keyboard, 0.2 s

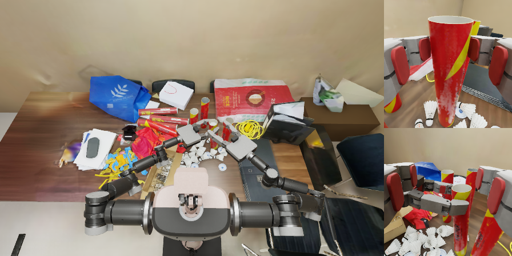R 153 1058 692, -60 15 78, 80 6 60, 106. L 152 1167 782, 85 15 50, 51 -8 -86, 58. Camera 1462, 0 84 55, 100 0 0

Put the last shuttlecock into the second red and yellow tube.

R> x1 L> d15 r1 s1 i1 j3 x1
